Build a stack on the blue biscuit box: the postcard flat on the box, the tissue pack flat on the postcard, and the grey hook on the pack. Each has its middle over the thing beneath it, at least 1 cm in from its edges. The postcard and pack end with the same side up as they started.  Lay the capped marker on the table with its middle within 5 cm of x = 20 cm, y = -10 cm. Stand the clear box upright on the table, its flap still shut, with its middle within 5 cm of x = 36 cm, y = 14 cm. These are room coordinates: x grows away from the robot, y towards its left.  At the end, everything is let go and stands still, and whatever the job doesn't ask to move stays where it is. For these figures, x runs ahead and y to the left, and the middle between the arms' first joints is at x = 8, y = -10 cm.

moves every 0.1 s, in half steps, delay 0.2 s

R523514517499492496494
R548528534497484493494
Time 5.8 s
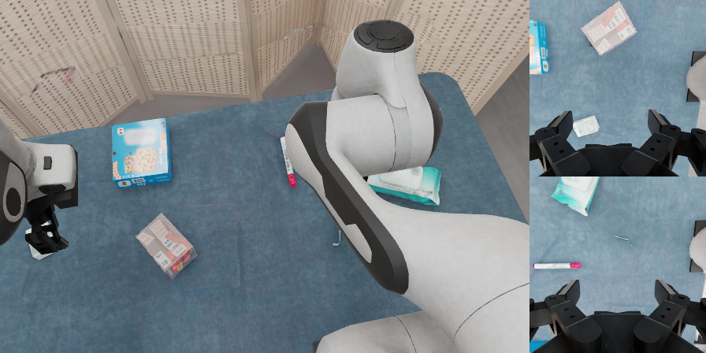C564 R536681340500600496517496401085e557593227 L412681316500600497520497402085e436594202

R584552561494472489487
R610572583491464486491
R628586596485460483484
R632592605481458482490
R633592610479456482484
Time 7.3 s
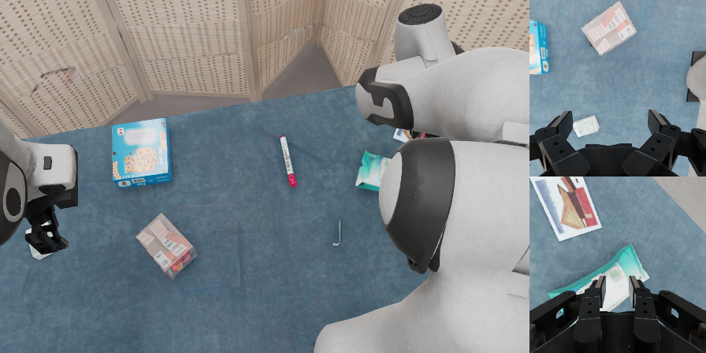C564 R593714380531594485569467435028e555591290 L412681316500600497520497402085e436594202

R623586602476462487500
R603574588478468488500
R587562576482474490500
R564546557487480493500
R548532544489486494500
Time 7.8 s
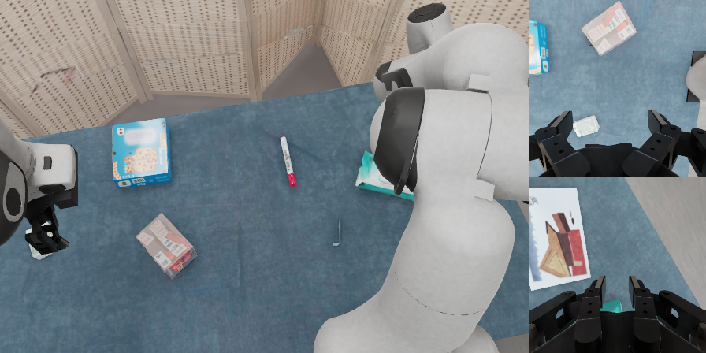C564 R613727395542589481578454457028e558604312 L412681316500600497520497402085e436594202

R533520527493490495500
R523512517494494497500
R517508509494496497500
R515506505494496497500
R514506503
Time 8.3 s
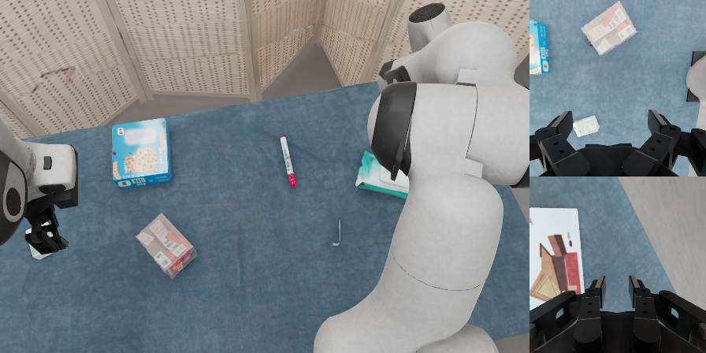C564 R619731401545587481579451463028e560610319 L412681316500600497520497402085e436594202

R514508501
R512508500
R508506500
R504502501
R502500500
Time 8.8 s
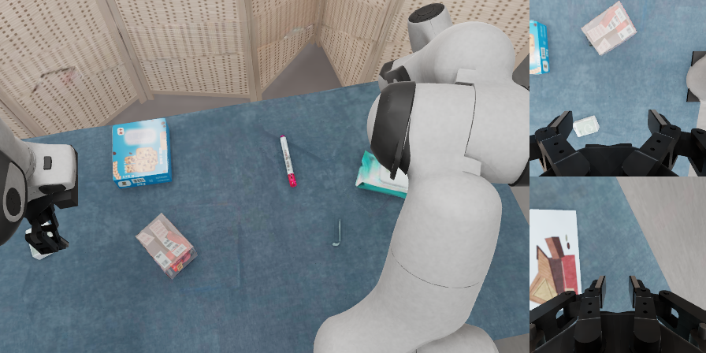C564 R620732402546587480579450465028e560611320 L412681316500600497520497402085e436594202

hold
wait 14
R516510513
R535524529502502502500
R550534545
R560546557502504502500
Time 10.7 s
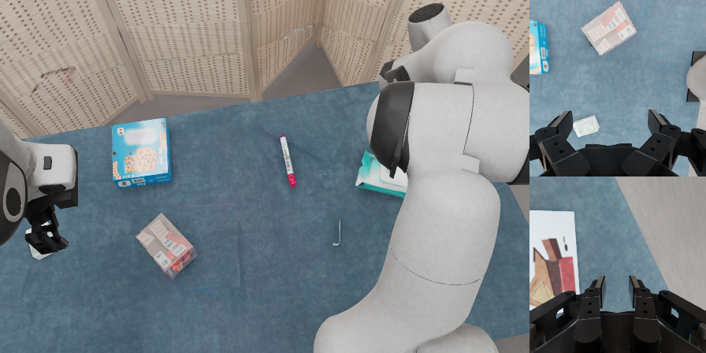C564 R622732402546586480579449466028e561613321 L412681316500600497520497402085e436594202

R548556556
R533562551
R514560542
R502556533
R491548527
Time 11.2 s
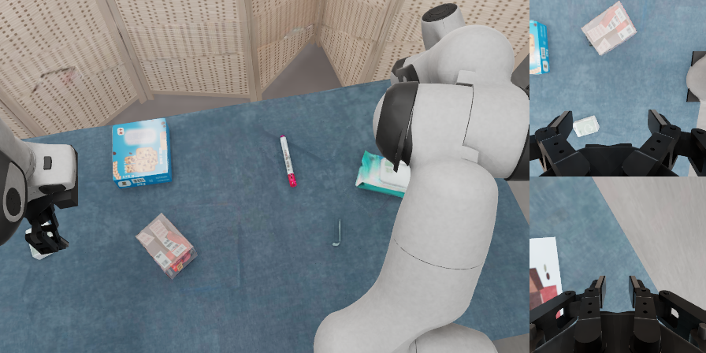C564 R631737407547586479578449465028e564619326 L412681316500600497520497402085e436594202

R487542524
R484538521
R480534520
R476532520
R473532521506502501500
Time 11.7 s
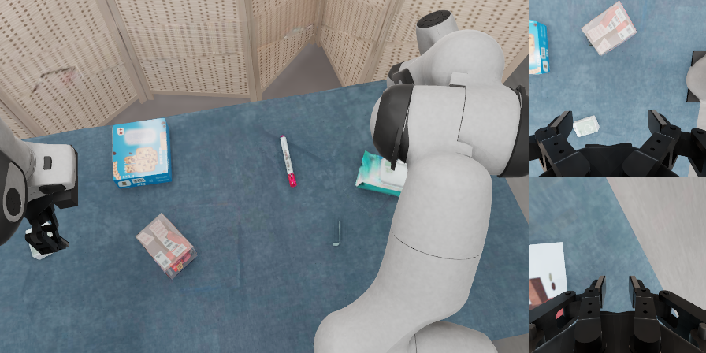C564 R630743408547586478579448466028e565624329 L412681316500600497520497402085e436594202

R478528520506504501500
R482524521506504501500
R488520520506504501500
R492516519506504501500
R492516519506504501500
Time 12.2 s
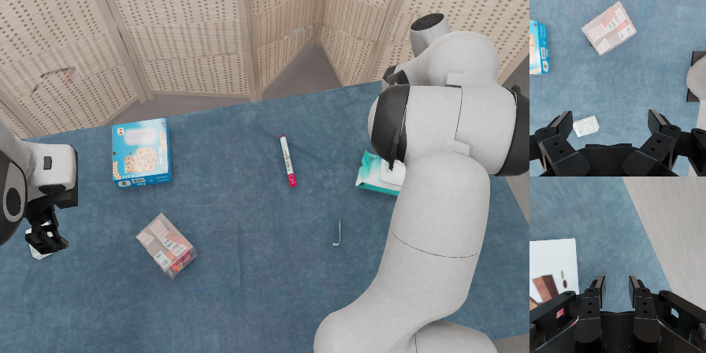C564 R627746408546586478579449467028e564625330 L412681316500600497520497402085e436594202

R492516519506504501500
R495514517506502501500
R495512513
R498508510
R500506508
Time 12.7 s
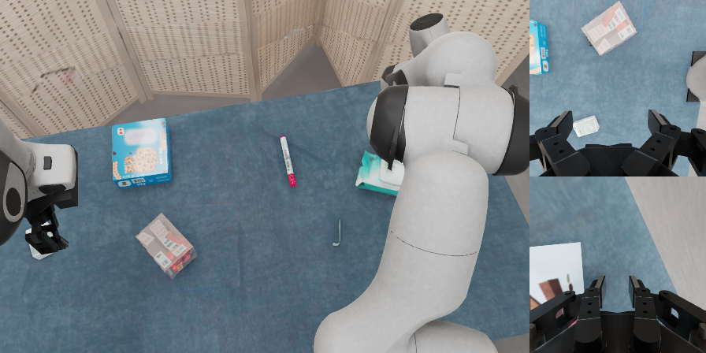C564 R627747410545586478579450465028e564626330 L412681316500600497520497402085e436594202

R501506506
R501504504
hold
hold
hold
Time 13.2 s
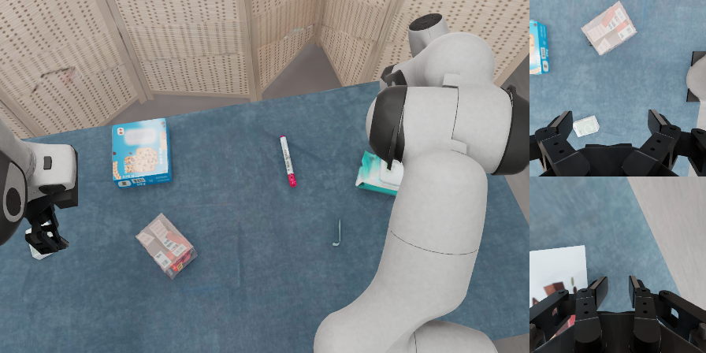C564 R626748410545587479579450464028e564627331 L412681316500600497520497402085e436594202

hold
R494498499
R484498499
R470498498
R456498497
R440498496
R426500492
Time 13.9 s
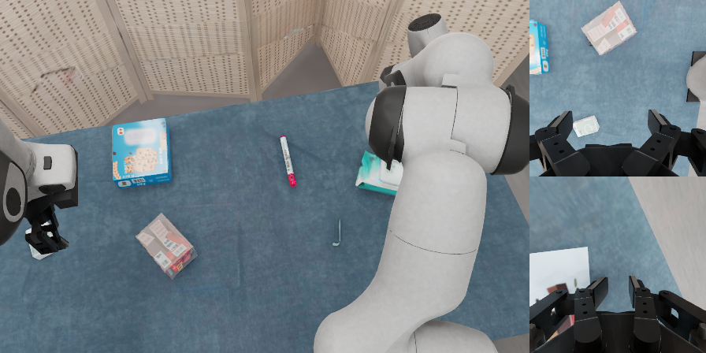C564 R625748411545587480579450464028e563627331 L412681316500600497520497402085e436594202

R413500487
R402500479
R396502471
R393500465493502503500
R394496461493502503500
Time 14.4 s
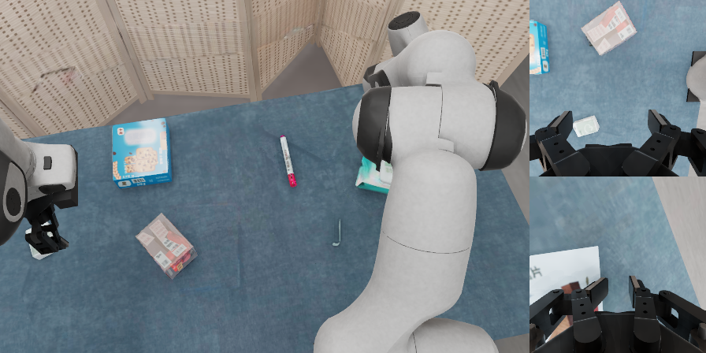C564 R615748415546587482579450464028e559627332 L412681316500600497520497402085e436594202

R398490458491504502500
R403484456492504500500
R401486454491504502500
R401484454491504502500
R403484454491504502500
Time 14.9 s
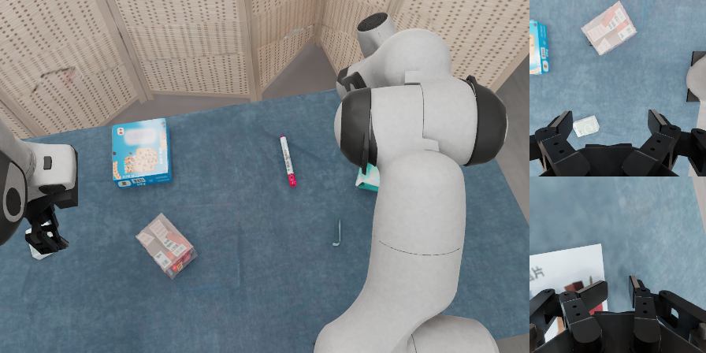C564 R598750416546587483579451464028e552625331 L412681316500600497520497402085e436594202

R403486454492504500500
R405488455492504500500
R405488455492502500500
R411488456492502500500
R431490456492502500500
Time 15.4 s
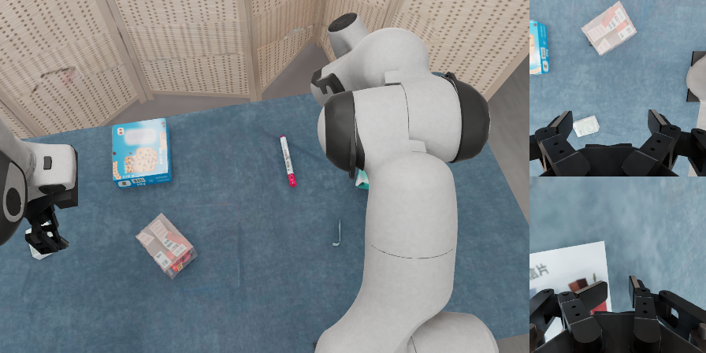C564 R581750416546587483579451463028e547624331 L412681316500600497520497402085e436594202

R441492456492504500500
R452492456490504500500
R456490457489504502500
R455492459489502502500
R459490459492502500500
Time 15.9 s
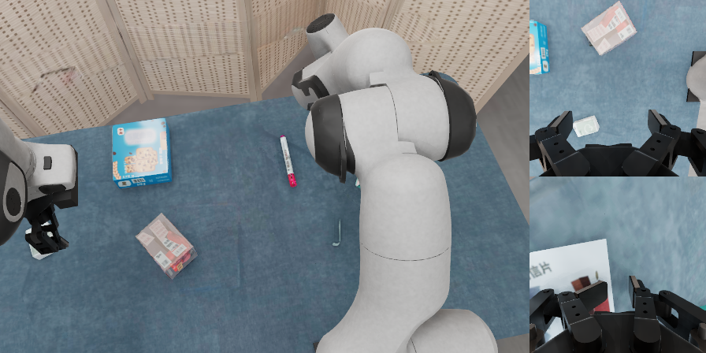C564 R570750416546587483579451463028e542624330 L412681316500600497520497402085e436594202

R463490462492502500500
R465490462492502500500
R467490461492504500500
R467488461492504500500
R473488462492504500500
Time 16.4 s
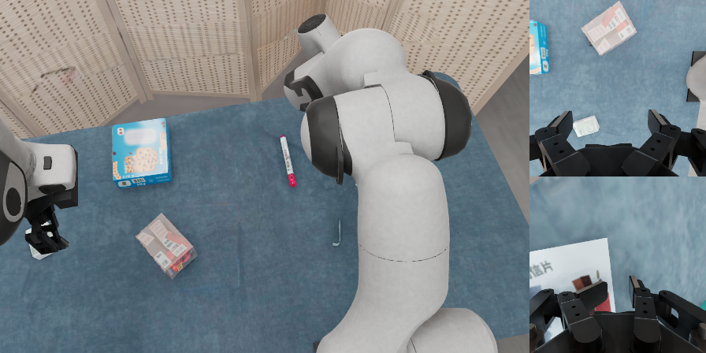C564 R565750415546587483579451464028e541624330 L412681316500600497520497402085e436594202

R479488463492502500500
R485488464492502500500
R487488465492502500500
R489488465492502500500
R500500500500500500500
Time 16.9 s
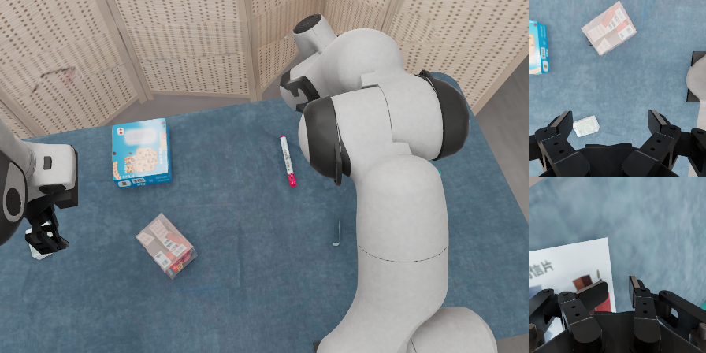C564 R563750415546587483579451463028e540624330 L412681316500600497520497402085e436594202

R500500500
R504500503
R504500503
R504500503
R504500503
R504500503
R504500503
R504500503
R504500503
R504500503
R504500503
R504500503
R504472503 L528512516498494498500
R504446503 L557522530497488493500
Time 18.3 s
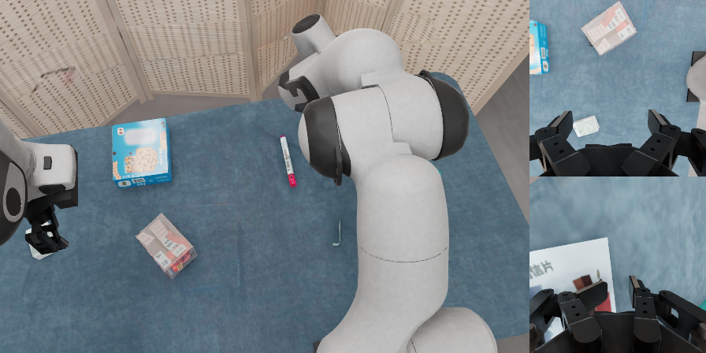C564 R562750414545587482579451463028e540623329 L412681316500600497520497402085e435594203

R499432506503500507500 L601540555496478489488
R495424507503498515500 L636554574494472487488
R488436508506496530500 L654564585491468484484
R482452507508494544500 L662568589489466484493
R478468508510494553500 L661570593487464481487
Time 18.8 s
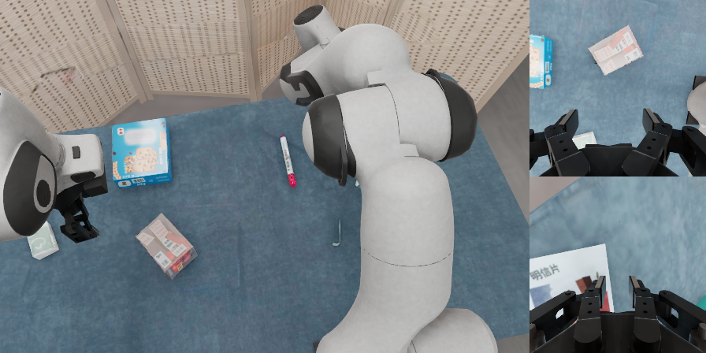C564 R562744418543589486581455462028e542621328 L425686323505600498529496404073e435592209

R478476508511492557500 L661570595485462481493
R476480509513492558500 L661568595483462480488
R471482511515490558500 L661568595483462482493
R467482512517490556500 L662570597483464482488
R467482514517490556500 L664570598483464482493
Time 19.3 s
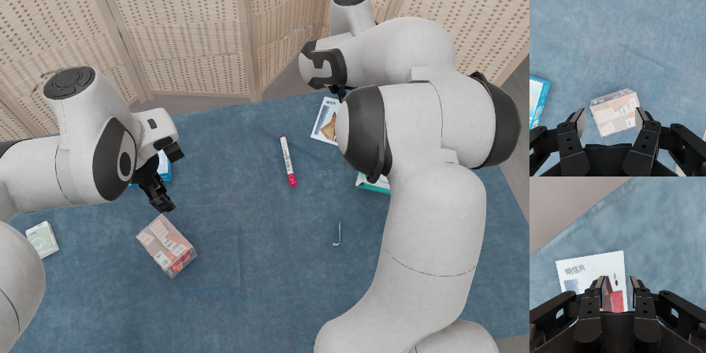C564 R558740423513599495591486461028e552616325 L454697337517598494548487413054e434587232

R465482513518490554500 L666572598481464482487
R466482516520490555500 L668572598481464482493
R466484520522490555500 L668572598481464482488
R467488522522490555500 L670572599479464482493
R466492526522490555500 L670572599479464482493
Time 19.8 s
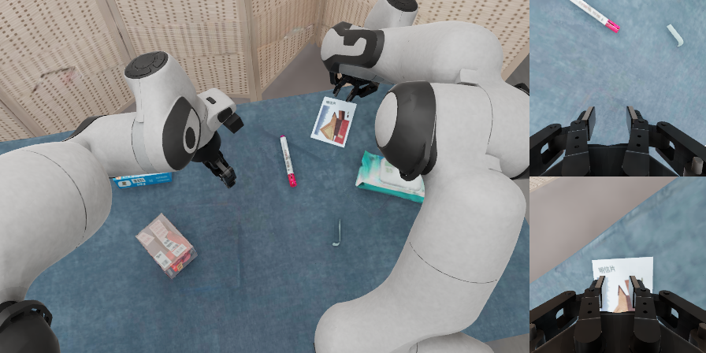C564 R553737427478597506590522464028e564615323 L482708352527596491563475427036e435590258

R466496528524490556500 L670574599479464482500
R468500530523490551500 L672574601477464481500
R469500533521490547500 L672574601477464481500
R474502528516492534500 L674574601477464483500
R477502522512494523500 L671574603477464483500
